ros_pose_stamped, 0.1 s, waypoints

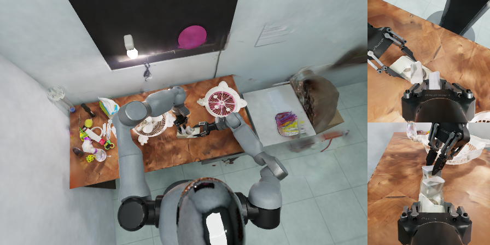R 451 -20 26, -1 82 -57, 100 1 0, 56. L 445 54 68, -38 -9 -92, -55 82 14, 24. Camera 48 44 1239, 36 0 -93, -4 -100 -2
right_pose: {position: {x: 0.4507, y: -0.0204, z: 0.0261}, orientation: {x: -0.622, y: -0.632, z: -0.326, w: 0.327}}
right_gripper: {position: 0.0559}
left_pose: {position: {x: 0.4452, y: 0.0535, z: 0.0679}, orientation: {x: 0.296, y: -0.934, z: -0.014, w: 0.198}}
left_gripper: {position: 0.0243}

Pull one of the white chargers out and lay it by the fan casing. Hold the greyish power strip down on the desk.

right_pose: {position: {x: 0.4504, y: -0.0219, z: 0.0245}, orientation: {x: -0.622, y: -0.633, z: -0.322, w: 0.329}}
right_gripper: {position: 0.0135}
left_pose: {position: {x: 0.4475, y: 0.0533, z: 0.0939}, orientation: {x: 0.298, y: -0.935, z: -0.007, w: 0.194}}
left_gripper: {position: 0.0000}
